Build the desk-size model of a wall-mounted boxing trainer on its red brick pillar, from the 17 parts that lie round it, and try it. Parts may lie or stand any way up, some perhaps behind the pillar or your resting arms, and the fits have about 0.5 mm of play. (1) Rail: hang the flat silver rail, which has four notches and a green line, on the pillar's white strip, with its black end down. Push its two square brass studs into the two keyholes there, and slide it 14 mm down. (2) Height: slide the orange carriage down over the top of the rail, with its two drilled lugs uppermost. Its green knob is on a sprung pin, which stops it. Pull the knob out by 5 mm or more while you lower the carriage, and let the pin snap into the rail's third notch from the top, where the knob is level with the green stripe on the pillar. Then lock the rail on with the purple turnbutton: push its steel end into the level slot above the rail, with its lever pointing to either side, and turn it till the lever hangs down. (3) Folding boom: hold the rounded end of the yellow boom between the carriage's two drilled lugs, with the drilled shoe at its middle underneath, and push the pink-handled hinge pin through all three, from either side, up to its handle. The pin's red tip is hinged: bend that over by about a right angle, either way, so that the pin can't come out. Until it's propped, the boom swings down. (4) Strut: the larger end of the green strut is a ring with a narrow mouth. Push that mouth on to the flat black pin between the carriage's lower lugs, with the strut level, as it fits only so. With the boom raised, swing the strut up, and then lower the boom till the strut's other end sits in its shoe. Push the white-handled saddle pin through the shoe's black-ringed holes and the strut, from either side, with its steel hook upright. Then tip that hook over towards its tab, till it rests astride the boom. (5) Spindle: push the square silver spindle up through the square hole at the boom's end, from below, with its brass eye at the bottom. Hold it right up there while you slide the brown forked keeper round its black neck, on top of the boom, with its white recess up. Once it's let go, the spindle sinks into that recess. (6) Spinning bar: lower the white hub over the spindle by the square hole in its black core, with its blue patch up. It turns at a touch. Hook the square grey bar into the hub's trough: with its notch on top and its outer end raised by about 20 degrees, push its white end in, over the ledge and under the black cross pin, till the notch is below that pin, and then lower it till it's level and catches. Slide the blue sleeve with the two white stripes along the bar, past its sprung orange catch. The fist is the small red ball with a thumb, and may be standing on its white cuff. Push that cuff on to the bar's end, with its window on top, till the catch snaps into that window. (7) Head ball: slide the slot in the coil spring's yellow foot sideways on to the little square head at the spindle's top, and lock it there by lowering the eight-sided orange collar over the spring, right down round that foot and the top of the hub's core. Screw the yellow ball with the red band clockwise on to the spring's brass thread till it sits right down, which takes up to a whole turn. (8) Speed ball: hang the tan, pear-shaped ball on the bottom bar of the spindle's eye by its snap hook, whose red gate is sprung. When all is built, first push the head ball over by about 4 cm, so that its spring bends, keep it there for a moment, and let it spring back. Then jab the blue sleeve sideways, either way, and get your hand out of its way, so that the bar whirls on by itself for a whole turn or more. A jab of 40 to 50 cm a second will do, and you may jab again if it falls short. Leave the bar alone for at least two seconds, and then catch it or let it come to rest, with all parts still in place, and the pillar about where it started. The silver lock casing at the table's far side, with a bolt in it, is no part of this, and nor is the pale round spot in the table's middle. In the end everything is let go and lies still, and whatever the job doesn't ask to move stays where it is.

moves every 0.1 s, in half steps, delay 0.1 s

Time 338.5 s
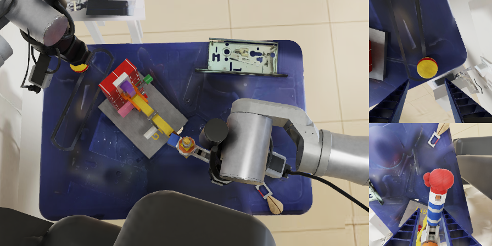C579 R520743276500600500473500404040e586663256 L434770341502600500411502545065e400678284

R504500528500468500500
R502500528500466500500
R500500527500466500500
R498500527500466500500
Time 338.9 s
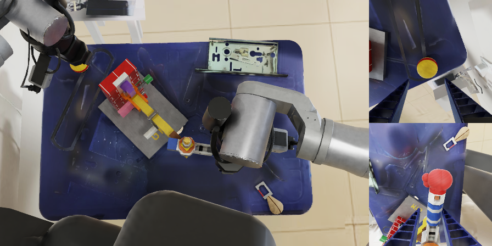C579 R521743281500600500499500400040e585662257 L434770341502600500411502545065e400678284

R498500525500468500500
R497500521500476500500e489510507
R496500517500480500500e491510504
R496500517500482502500
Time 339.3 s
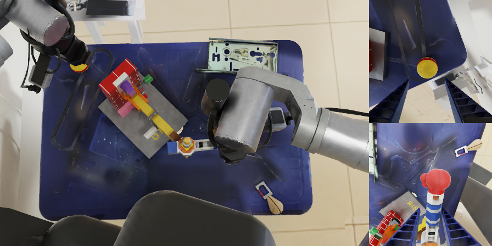C579 R521743285500600499522499402040e582663259 L434770341502600500411502545065e400678284

R496498517500482502500
R494498518500482500500
R493498516500484500500
R498498509500492500500
